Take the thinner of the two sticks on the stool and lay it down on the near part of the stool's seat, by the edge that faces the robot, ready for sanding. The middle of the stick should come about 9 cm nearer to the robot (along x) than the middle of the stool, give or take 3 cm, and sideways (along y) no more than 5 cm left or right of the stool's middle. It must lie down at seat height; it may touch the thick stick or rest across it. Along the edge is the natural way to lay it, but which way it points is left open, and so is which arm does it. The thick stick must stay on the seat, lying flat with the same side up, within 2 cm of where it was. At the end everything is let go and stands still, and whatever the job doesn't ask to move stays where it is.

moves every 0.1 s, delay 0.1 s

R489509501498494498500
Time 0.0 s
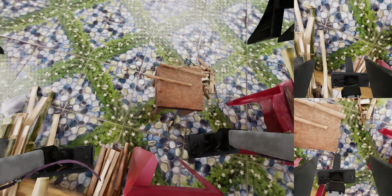C573 R583563309495588548599500510087 L407563295496587549600499508087

R478519503496488496500
R462533505493478493493
R453540506492471491493
R450547507491467490489
R450551508490467489492
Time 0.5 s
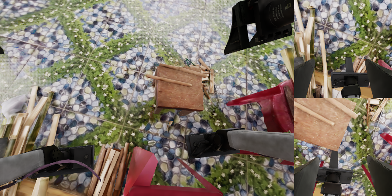C573 R572572310490591540595497530080 L407563295496587549600499508087

R452554508489466488488
R452554508490465488492
R454556507490465488488
R456557506490464488492
R460561506490464489488
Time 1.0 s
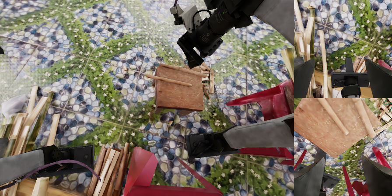C573 R549597313490598517568494573060 L407563295496587549600499508087

R463563506490463489492
R472559504491466490493
R479555503492468491500
R489541503495477494500
R494531502497484497500
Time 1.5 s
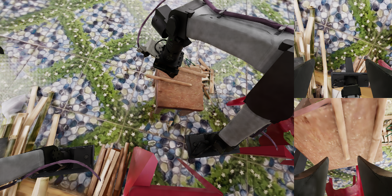C573 R536622316499600501531500595048 L407563295496587549600499508087

R498517501499491498500
R498508501500494499500
R497505500500496499500
R497504500500497499500
R497504500
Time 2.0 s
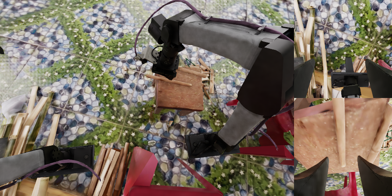C573 R536627316501600499523501597048 L407563295496587549600499508087

R497504500
R498504500
R499502500
hold
hold
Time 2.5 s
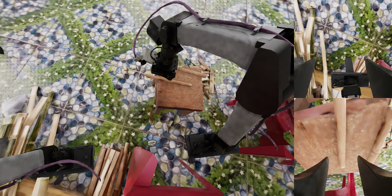C573 R535628316502600499521500598048 L407563295496587549600499508087

hold
R501513499500501500495
R501525498499502500495
R503531496498502499492
R503529495498502499492
R502520497499502500494
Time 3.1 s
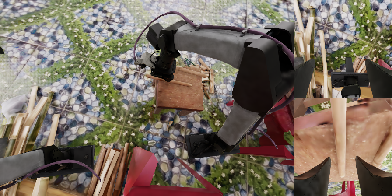C573 R535636316501600500521500598040 L407563295496587549600499508087

R501513498
R501506499500502500492
R501503498499502500495
R501501499499502500492
R501500499499502500492
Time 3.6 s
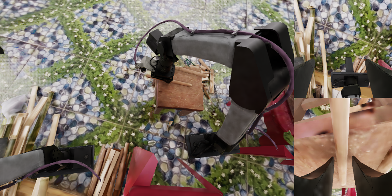C573 R536640316502600499521500598029 L407563295496587549600499508087

R500500499500502500492
R500500499500502500492
R500500499499502500492
R500500499499501500492
R500500499500501501492
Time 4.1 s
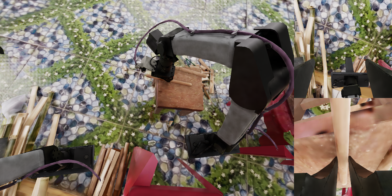C573 R536640316502600500521500598017 L407563295496587549600499508087

R500500499500501501495
R500500499499501500495
R500500499499501501506
hold
hold
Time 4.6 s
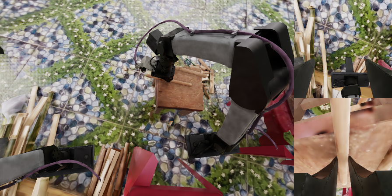C573 R536640316502600500522500598017 L407563295496587549600499508087

hold
R501492495500499501500
R503483490
R510476474500497501500
R516470461501494501500
R517470455504492502500
R516476453505490503500
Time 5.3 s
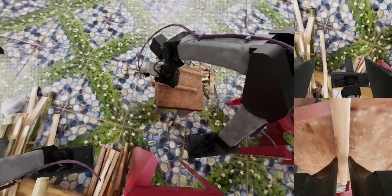C573 R541637305504600495521504598017 L407563295496587549600499508087

R517487456505491502500
R515494462505491502500
R510501474505493503500
R507505482504494502500
R503506493504496502500
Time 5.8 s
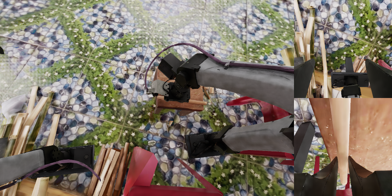C573 R549635287503600496512504599017 L407563295496587549600499508087

R500505499504496502500
R497500504504497502500
R497496504504497502500
R497495504504497502500
R497495504504497502500
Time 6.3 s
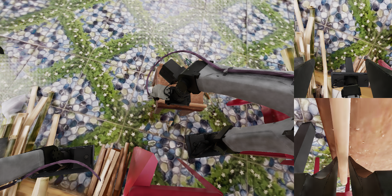C573 R550638284503600496511504599017 L407563295496587549600499508087

R496495505504497502500
R496495505504497502500
R497495505503498502500
R499496504503498501500
R500497503
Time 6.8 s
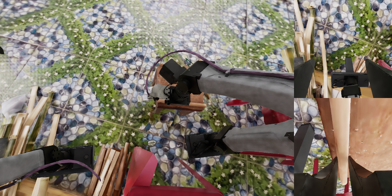C573 R549638285502600498510502599017 L407563295496587549600499508087

R501499502
hold
hold
hold
R500504500
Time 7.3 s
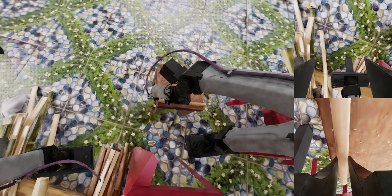C573 R549637285501600499508501600017 L407563295496587549600499508087

R500508500
R501509499
R502509498
R502507498
R502506498
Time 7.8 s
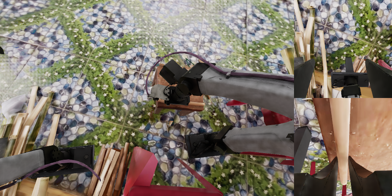C573 R548639286500600501508499600017 L407563295496587549600499508087

R502505498498500498500
R502505498498500498500
R502504498
R501503498
hold
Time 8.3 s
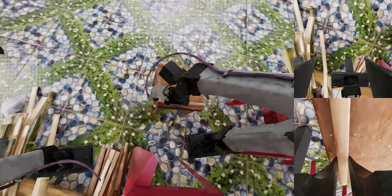C573 R549640286501600500508500600017 L407563295496587549600499508087

hold
hold
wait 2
R500499500499501500514
R500497500499501500509
R500492500500501500512
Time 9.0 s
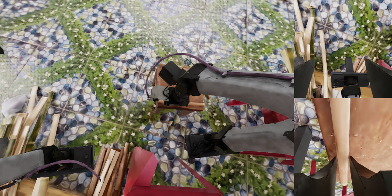C573 R549640285501600500508500600024 L407563295496587549600499508087

R500486501500501500505
R499468503501501501537
R495450507503500502533
R488434514506501505539
R487429516507501507522
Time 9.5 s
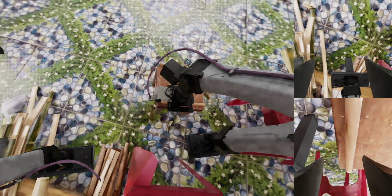C573 R552632282507600494508506599070 L407563295496587549600499508087

R489441513507501506512
R491454510506501506500
R494470508505501505500
R494480507505501504500
R495485506504501504500
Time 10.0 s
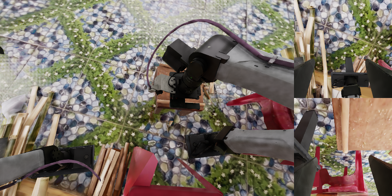C573 R550616284504600496508503600086 L407563295496587549600499508087

R496486506504501504500
R496486506504500504500
R496486506504501504500
R497489505504501503500
R499493503
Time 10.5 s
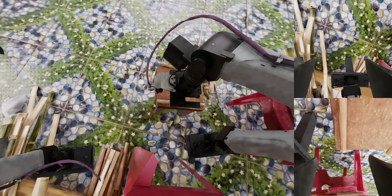C573 R549613285502600499508501600086 L407563295496587549600499508087

R500497501
hold
hold
hold
hold
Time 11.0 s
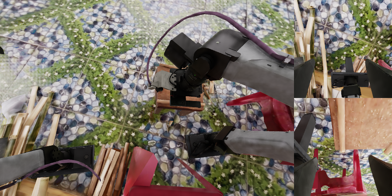C573 R548612286501600500508500600086 L407563295496587549600499508087

hold
hold
hold
hold
hold
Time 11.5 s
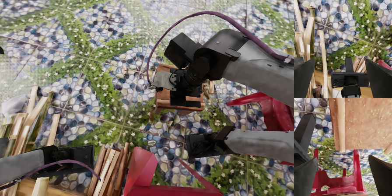C573 R548612286501600500508500600086 L407563295496587549600499508087

hold
hold
hold
hold
hold
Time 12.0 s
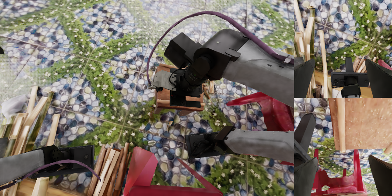C573 R548612286501600500509500600086 L407563295496587549600499508087

done
